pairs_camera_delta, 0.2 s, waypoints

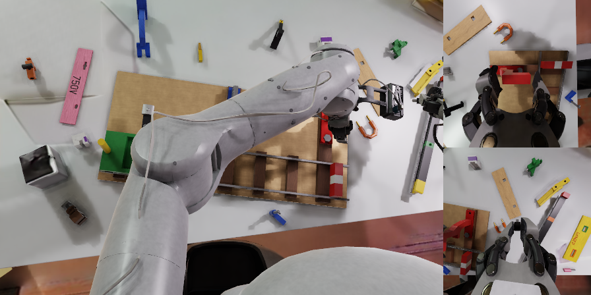R 477 -116 850, -18 -39 90, 98 -5 17, 13. L 280 -52 834, 38 26 89, -10 97 -24, 68. Camera 868, 14 -23 -96

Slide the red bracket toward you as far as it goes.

R: position x=+0 y=+0 z=+0 rotation rx=+0.0 ry=+0.0 rz=-0.1 grip=-13 | L: position x=-2 y=+0 z=+1 rotation rx=+0.1 ry=-0.1 rz=+0.0 grip=+1
